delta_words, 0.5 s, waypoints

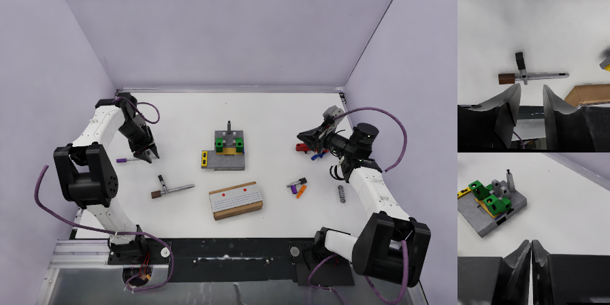R 256 648 455, -71 19 68, 69 2 72, 0. L -277 750 425, 20 98 2, 89 -19 41, 30. Camera 853, 1 86 51, 100 -1 0

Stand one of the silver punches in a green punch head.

R right 1 up 4 away 1 tipaway 1 cw 1 L left 2 down 40 near 26 tipnear 15 ccw 3 tipleft 4 close 1
